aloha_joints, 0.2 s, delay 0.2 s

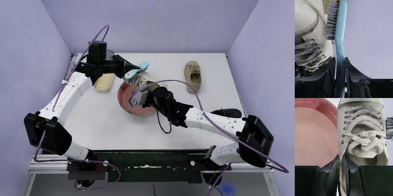R joints 53 83 52 10 12 -47, 308 15 195, 71 62 -34, 61 -30 73, 7. L joints -17 90 84 -29 35 -80, 365 58 296, 47 -75 -47, 42 -28 86, 16. Camera -111 12 849, 50 0 -86, 0 -100 0
[-0.290, 1.570, 1.462, -0.512, 0.612, -1.398, 0.19, 0.932, 1.450, 0.908, 0.180, 0.216, -0.817, 0.08]

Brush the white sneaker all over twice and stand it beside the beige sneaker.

[-0.215, 1.593, 1.462, -0.522, 0.621, -1.583, 0.00, 0.933, 1.445, 0.913, 0.176, 0.226, -0.726, 0.00]
